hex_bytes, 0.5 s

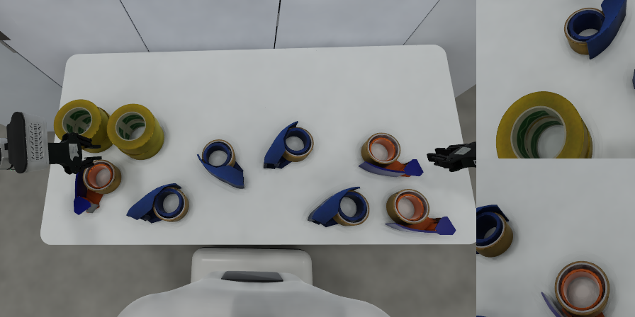R 416 669 172, -37 89 27, 84 19 50, 15. L -364 668 186, 41 88 25, 8 24 -97, 15. Camera 849, -4 97 24, 100 4 0

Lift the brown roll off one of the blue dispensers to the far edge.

7768187C48487537DDC4D79D8777BF77878087AC2C
